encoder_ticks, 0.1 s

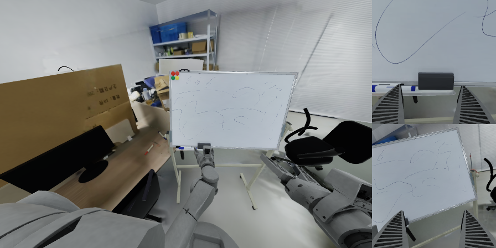R joints -139 -36 19 -166 46 4 -29, 364 -245 278, 94 3 -34, -8 -95 -30, 119. L joints 64 -6 28 -103 0 27 36, 592 59 52, 90 13 -42, 12 -99 -6, 119. Base. Head 12 36. Camera 49 37 674, 79 20 -58, 19 -98 -8
466,1634,2266,156,2570,2095,1714,119,2771,1975,2367,876,2052,2350,2460,119,0,0,2048,2181,2456

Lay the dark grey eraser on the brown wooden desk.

466,1634,2266,156,2570,2095,1714,119,2753,1985,2382,894,2032,2341,2487,119,0,0,2048,2181,2456
